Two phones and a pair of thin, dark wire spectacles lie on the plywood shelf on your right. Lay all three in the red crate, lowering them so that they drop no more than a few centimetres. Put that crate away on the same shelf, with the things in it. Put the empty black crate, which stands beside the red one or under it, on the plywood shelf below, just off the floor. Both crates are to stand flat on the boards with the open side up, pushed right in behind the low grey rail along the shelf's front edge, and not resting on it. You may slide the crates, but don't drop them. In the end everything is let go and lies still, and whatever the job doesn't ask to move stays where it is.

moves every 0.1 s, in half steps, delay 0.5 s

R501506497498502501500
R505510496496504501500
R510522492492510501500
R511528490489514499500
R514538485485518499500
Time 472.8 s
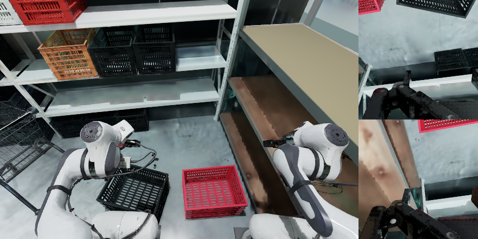C547 R615678365501588548400497506088e590632216 L435678369501589547400499505087e440635220

R517544482484520501500
R523554480480524503500
R525558479477526501500
R524560477475526502500
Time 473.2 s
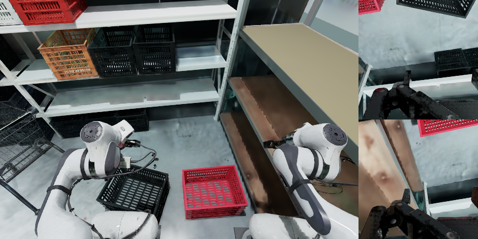C547 R616682364502590543401497513088e588631218 L435678369501589547400499505087e440635220

R524558477477526501500
R524558477477526501500
R524558477477528501500
R524558477475528502500
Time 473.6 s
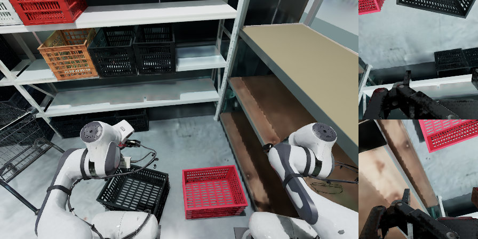C547 R620691360506595531404497528088e585627223 L435678369501589547400499505087e440635220

R525556479475526502500
R523556480477526501500
R522558478477526501500
R526556477479526501500
